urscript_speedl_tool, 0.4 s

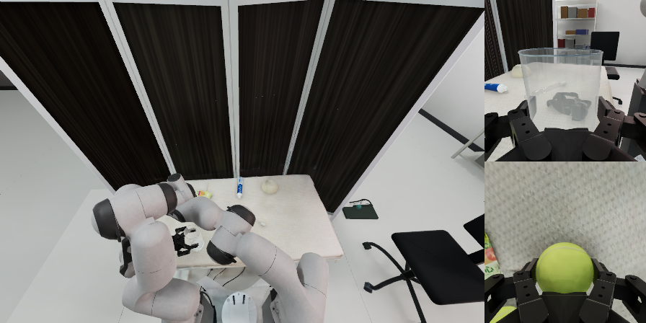R -347 1065 616, 0 100 0, -44 0 -90, 60. L -232 953 391, 94 12 32, 32 0 -95, 71. Camera 1097, 1 71 71, 100 -1 0

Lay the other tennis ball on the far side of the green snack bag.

speedl(in_tool([0.017, -0.028, -0.095, -0.01, 0.00, -0.01]), a=5) # right
rq_move(195) # right
speedl(in_tool([0.000, 0.000, 0.000, 0.00, 0.00, 0.00]), a=5) # left
rq_move(162) # left
